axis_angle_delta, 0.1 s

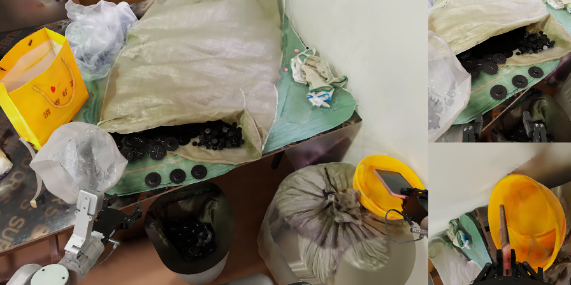R 233 -538 124, 68 -35 -64, -58 29 -76, 10. L 418 160 133, 70 -50 -50, -58 -82 0, 62. Camera 116 19 876, 48 -15 -87, -29 -96 0

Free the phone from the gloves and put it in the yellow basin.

right position: -0.2 0.0 -0.3; rotation: -0.16 0.93 0.32 0.4; gripper: 0.0
left position: 0.0 0.0 0.0; rotation: 0.67 0.65 0.36 0.1; gripper: 6.2
